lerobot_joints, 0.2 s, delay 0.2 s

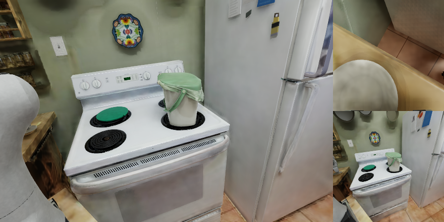R joints 86 43 -11 -104 19 155 112, 171 654 62, 2 17 -98, -9 -98 -17, 40. Camera 33 -436 438, 70 57 -43, 59 -80 -9
{"j1.pos": 86.3, "j2.pos": 42.9, "j3.pos": -10.9, "j4.pos": -103.9, "j5.pos": 19.5, "j6.pos": 154.7, "j7.pos": 112.1, "grip.pos": 52}

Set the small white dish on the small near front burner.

{"j1.pos": 85.8, "j2.pos": 44.5, "j3.pos": -10.2, "j4.pos": -103.1, "j5.pos": 20.1, "j6.pos": 155.7, "j7.pos": 111.7, "grip.pos": 53}
